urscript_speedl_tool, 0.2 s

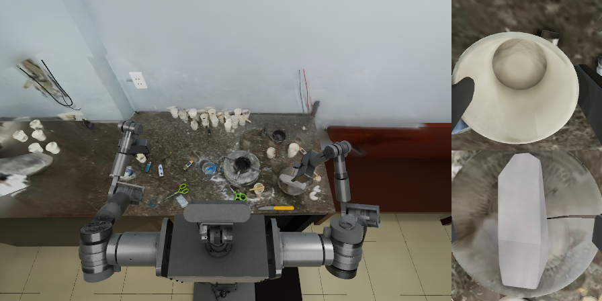R 371 1172 561, -25 96 11, 43 1 90, 77. L -505 1225 698, 0 100 0, 100 0 0, 53. Camera 1315, -1 86 52, 100 1 0

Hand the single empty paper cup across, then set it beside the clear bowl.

speedl(in_tool([0.000, 0.000, 0.000, 0.00, 0.00, 0.00]), a=5) # right
rq_move(6) # right
speedl(in_tool([0.002, 0.002, -0.014, 0.00, 0.02, 0.01]), a=5) # left
rq_move(101) # left
